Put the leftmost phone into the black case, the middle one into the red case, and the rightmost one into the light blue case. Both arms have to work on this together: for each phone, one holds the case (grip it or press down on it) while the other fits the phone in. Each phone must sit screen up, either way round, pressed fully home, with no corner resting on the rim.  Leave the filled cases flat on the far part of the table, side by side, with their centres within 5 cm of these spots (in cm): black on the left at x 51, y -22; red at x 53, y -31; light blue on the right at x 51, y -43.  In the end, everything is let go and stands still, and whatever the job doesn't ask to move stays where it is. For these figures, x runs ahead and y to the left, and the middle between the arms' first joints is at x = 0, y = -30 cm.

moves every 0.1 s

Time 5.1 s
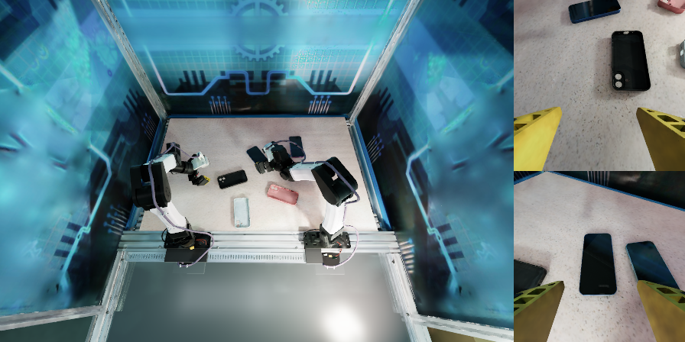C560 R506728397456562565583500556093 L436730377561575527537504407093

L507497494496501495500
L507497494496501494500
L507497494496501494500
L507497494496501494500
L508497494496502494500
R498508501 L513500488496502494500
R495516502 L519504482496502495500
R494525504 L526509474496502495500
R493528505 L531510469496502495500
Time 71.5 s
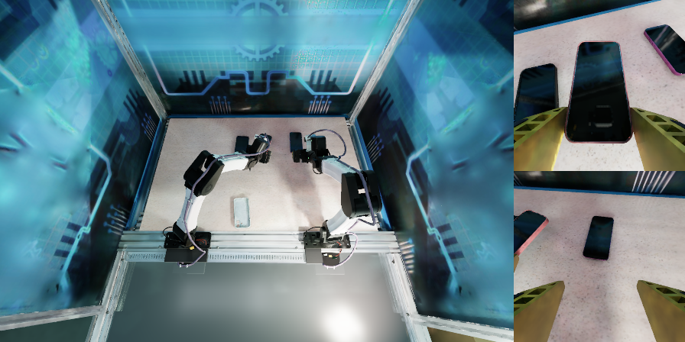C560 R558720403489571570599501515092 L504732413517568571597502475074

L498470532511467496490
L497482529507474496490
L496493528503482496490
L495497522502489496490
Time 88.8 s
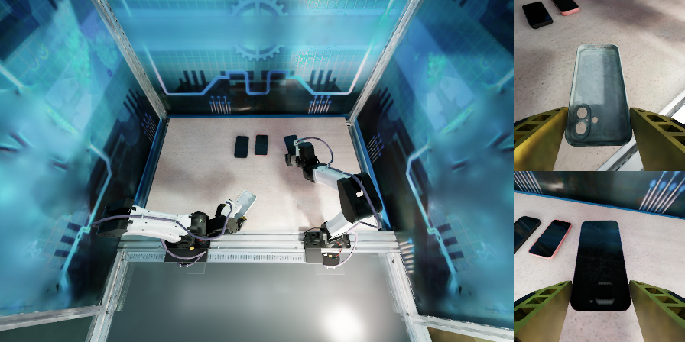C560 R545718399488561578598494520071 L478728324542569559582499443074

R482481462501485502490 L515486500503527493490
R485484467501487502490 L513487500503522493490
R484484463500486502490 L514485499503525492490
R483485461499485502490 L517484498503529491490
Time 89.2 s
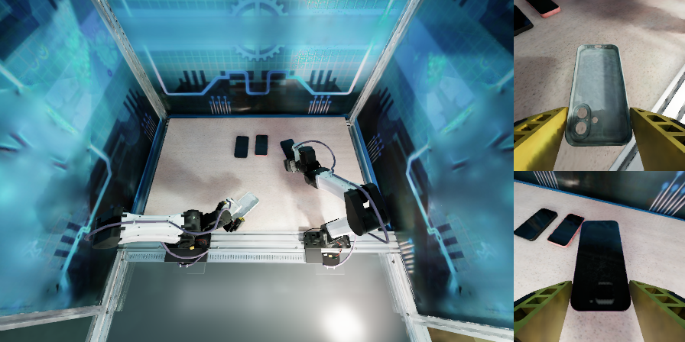C560 R542716392481562576595493529071 L478729324550570551572499431074

R486488465499487502490 L514483499503523490490
R484488462499486502490 L516482497504527490490
R484490458498485501490 L519482495505531490490
R486491463498487502490 L516481498505525489490
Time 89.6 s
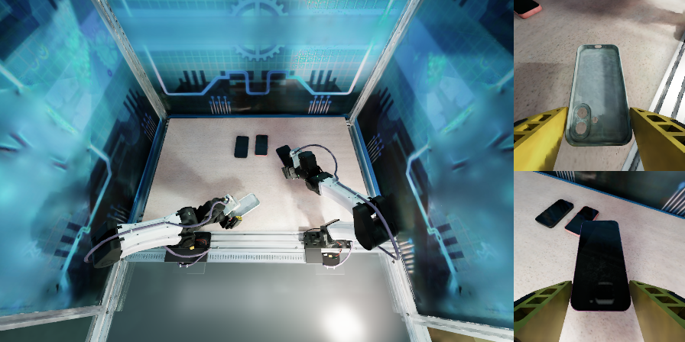C560 R538714380473565571591492541071 L476730326559571539558496419074

R486490460498486502490 L517480496506528488490
R486491458498485501490 L518480495507532488490
R488494463498487501490 L516480498507527488490
R487494460497486502490 L516480497508529488490
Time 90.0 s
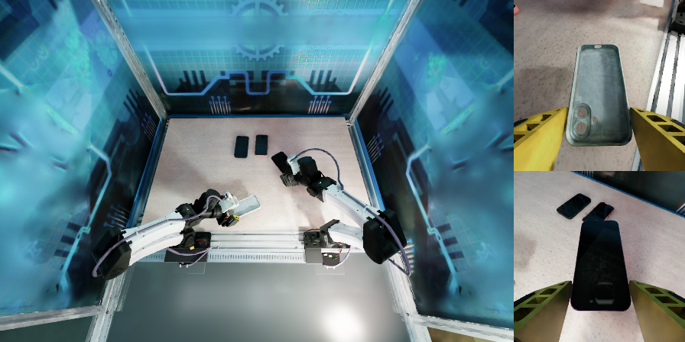C560 R535712370467567566585492551071 L476731326566571525542492410074

R486495457496486501490 L518476496509533486490
R488496462497488502490 L518473500510527486490
R488495459497487502490 L519470503511528485490
R489496456496487501490 L520467504512531484490
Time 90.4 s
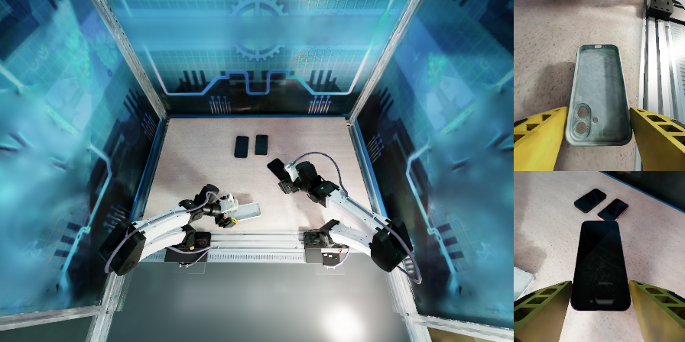C560 R531711360461570560579492561071 L476733324571570508522488403074

R491497463496489501490 L518467507512526484490
R491497460496488501490 L515472504511528485490
R492497458495488501490 L512476499510530486490
R493495465496490502490 L510477500508525487490
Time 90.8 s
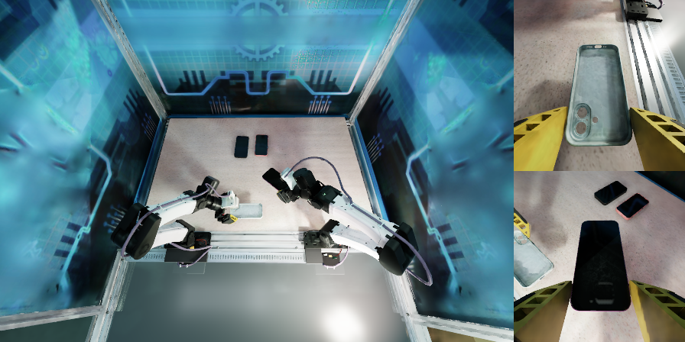C560 R527711348455573551569492572071 L477732326574567494501490401074

R492494462496490502490 L509478500508526487490
R491493460496490502490 L507480497507528487490
R493492466497492503490 L507481498505523489490
R493489466497493503490 L505489499506519491490
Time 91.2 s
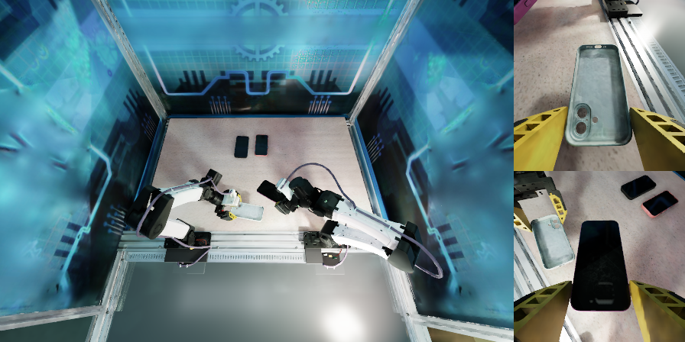C560 R524712337450576542559494581071 L478732327574565481482493402074

R494488466497494502490 L502498500505516494490
R494488472497495503490 L502498501504511494490
R493485471497494504490 L503501503504507496490
R492483470497494504490 L504504504506505497490
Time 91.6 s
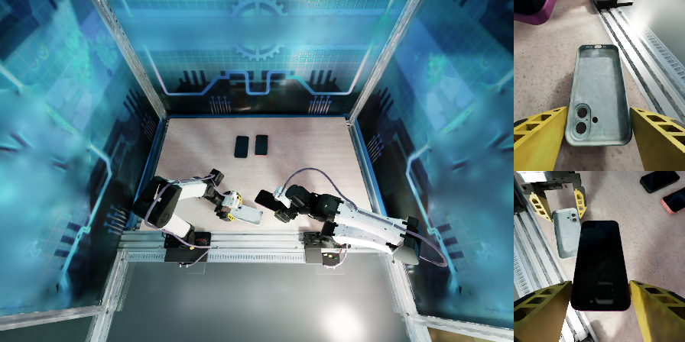C560 R521713326450580533550496587071 L477736326570566474471493405074

R493483475498495504490 L505503504505503497490
R490487478498496505490 L504502505506502497490
R490493484498497504490 L503500504506502497490
R485499485498496503490 L502502501505502499490
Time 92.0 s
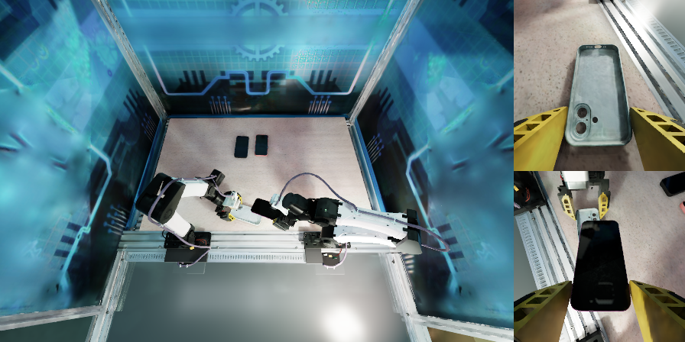C560 R518712317448581526541497591071 L477739328569568475470495405074

R481502487497495503490 L501504499503502500490
R479503496498497505490 L500507498503502501490
R477501502499498508490 L498510498502501503490
R480498503500499510490 L496509497502501503490
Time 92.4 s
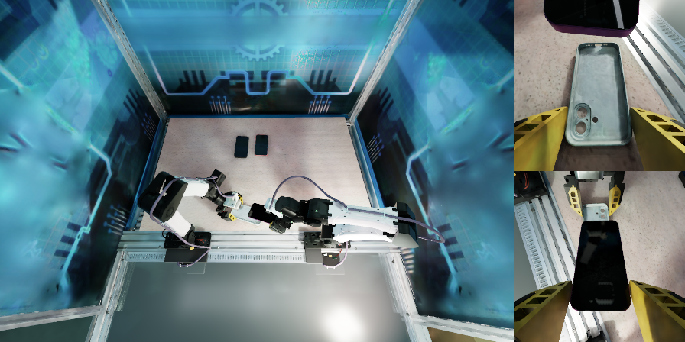C560 R514716316450584523537497593071 L478741328569568475469497405074

R482500502500498509490 L496507497502501503490
R485502502499498508490 L495506496502500503490
R486503503499498507490 L495506496501500503490
R489501501499498506490 L495506496501500504490
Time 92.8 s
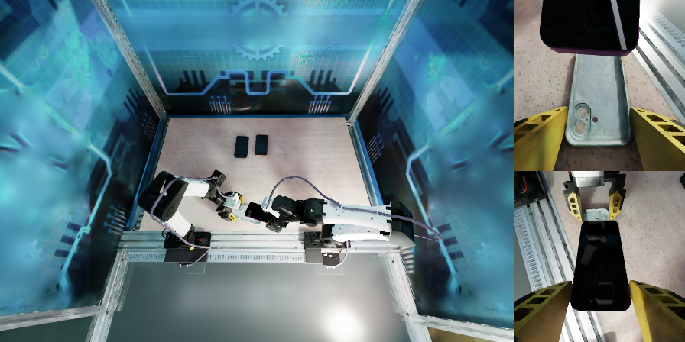C560 R511719317449583523537497593071 L478741328569568476469498405074

R489500500499497507490 L495505496501500504490
R489500500499497507490 L494505496501500504490
R489502501498497507490 L494505496501500504490
R490502500498498506490 L494505496500500504490
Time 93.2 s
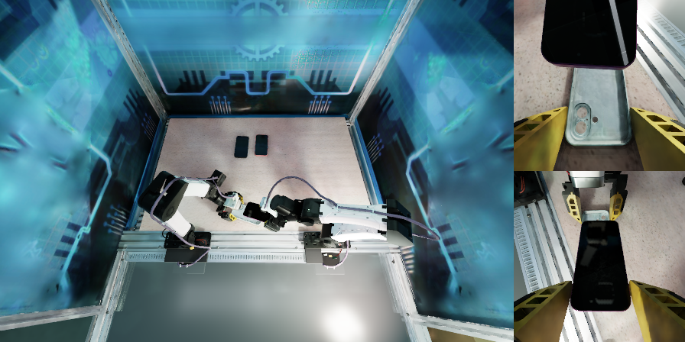C560 R510720318448582523537497593071 L478741328569568476469498405074

R491499499498498506490 L494505496500500504490
R492497497499498506490 L494505496501500504490
R494495497499498506490 L494505495500500504490
R495495497499498506490 L494505496500500504490
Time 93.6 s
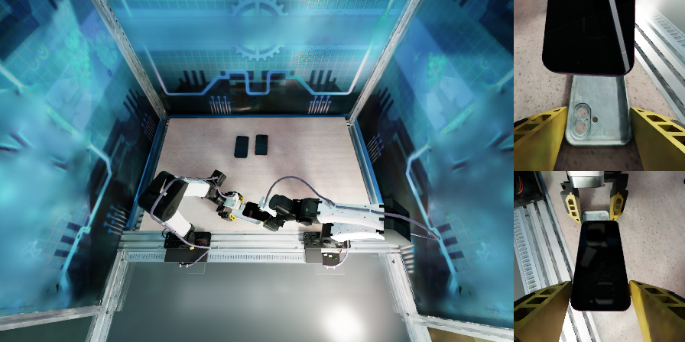C560 R509721319448582523537497593071 L478741328569568476469498405074

R495496497499498506490 L494505496500500504490
R495496497498498506490 L494505495500500504490
R496496497498498506490 L494505496501500504490
R496496496498498505490 L494505496501500504490
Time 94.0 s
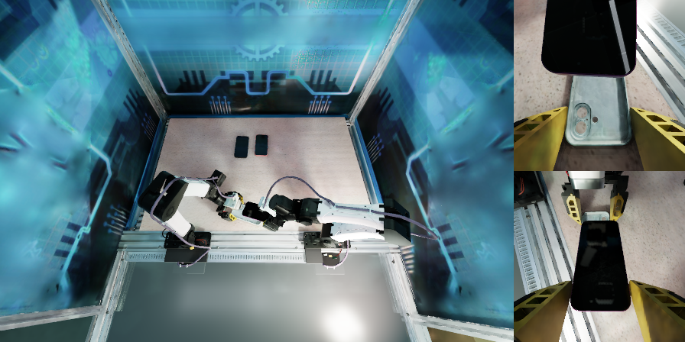C560 R508721319448582523536497593071 L478741328569568476469498405074

R496496496498498505490 L494505496500500504490
R497496497498498505490 L494505496500500504490
R496496497498498505490 L494505496500500504490
R496496496498498505490 L494505496500500504490
R496496496498499505490 L494505496500500504490
R496496497498499506490 L494505496500500504490
R496496497498499506490 L494505496500500504490
R496496497498498506490 L494505496500500504490
R497496496498499505490 L494505496500500504490
R497496496498499505490 L494505496500500504490
R497496497498499505490 L494505496500500504490
R497496497499499505490 L494505496500500504490
R497496497498499505490 L494505496500500504490
R497496497498499505490 L494505496500500504490
R497496497498499505490 L494505496500500504490
R497496496498499505490 L494505496500500504490
R497496496499499505490 L494505496500500504490
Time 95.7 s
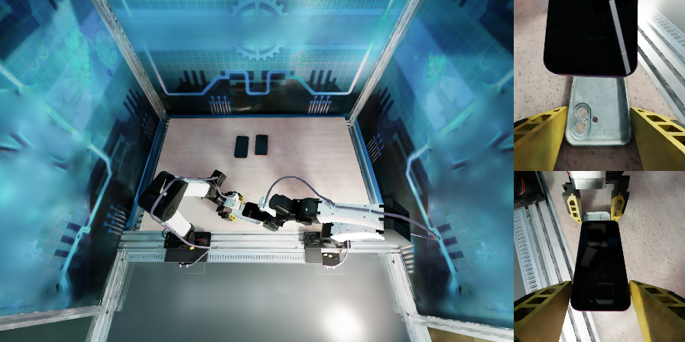C560 R508721319447582522536498593071 L478741328569568476469498405074

R497496497499499505490 L494505496500500504490
R497496497499499505490 L494505496500500504490
R497495498499499505490 L494505496500500504490
R497495497499499505490 L494505496500500504490
R495498497499498506505 L494505496500500504490
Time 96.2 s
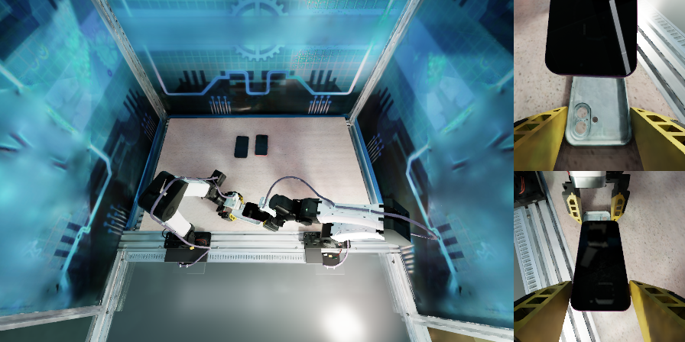C560 R508721318447582522536498593071 L478741328569568476469498405074

R494500497498498506500 L494505496500500504490
R493502498498497507500 L494505496501500504490
R492503498498497507500 L494505496500500504490
R492504498498497507500 L494505496500500504490
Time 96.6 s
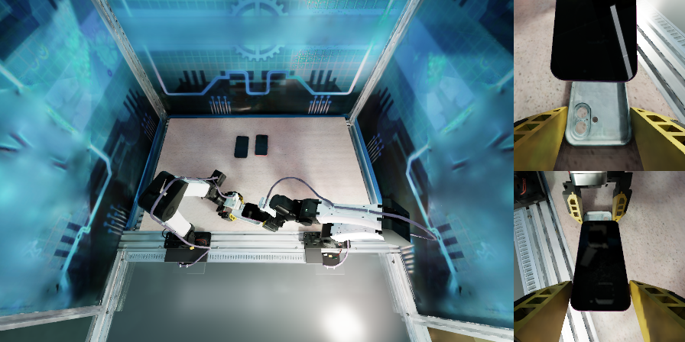C560 R508723318445581521535499594071 L478741328569568476469498405074

R491504498498496506500 L494505496500500504490
R491503498498496507500 L494505496500500504490
R490502499499496507500 L494505496500500504490
R491502498499497507500 L494505496500500504490
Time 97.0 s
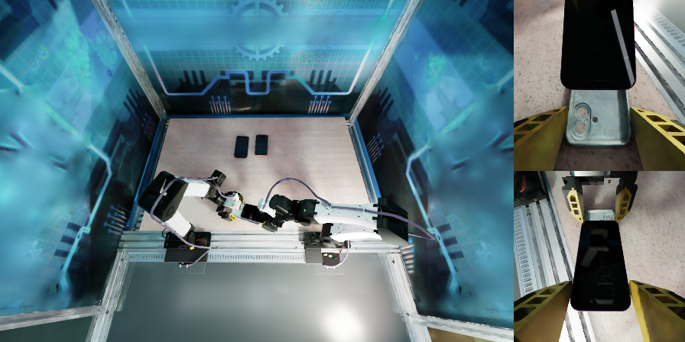C560 R507726318444581519533501594071 L478741328569568476469498405074

R490502498499497507500 L494505496500500504490
R491502499499498506500 L494505496500500504490
R491502499500498506500 L494505496500500504490
R491502500500498507500 L494505496500500504490
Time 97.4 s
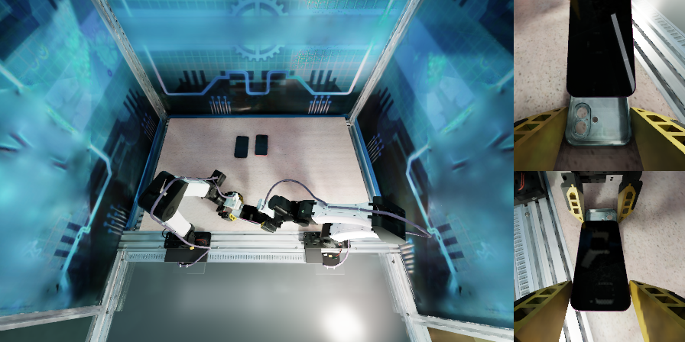C560 R506728319443580519532501595071 L478741328569568476469498405074

R491502499500498507500 L494505496500500504490
R490501500500498506500 L494505496500500504490
R489500500500498506500 L494505496500500504490
R489499500500499506500 L494505495500500504490
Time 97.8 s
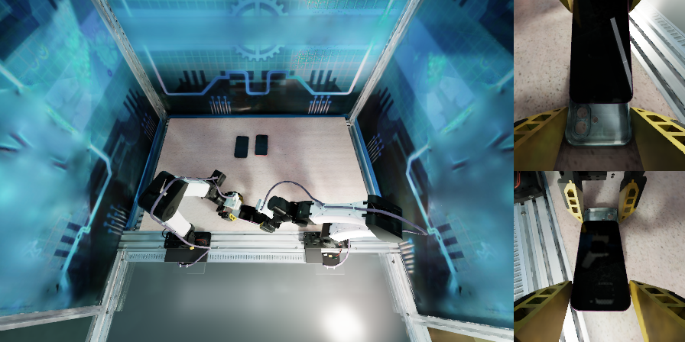C560 R504730319442579519532501595071 L478741328569568476469498405074

R488499501500499506500 L494505496500500504490
R488499501500499506500 L494505496500500504490
R489499500500499505500 L494505496500500504490
R488498501500499506500 L494505496500500504490
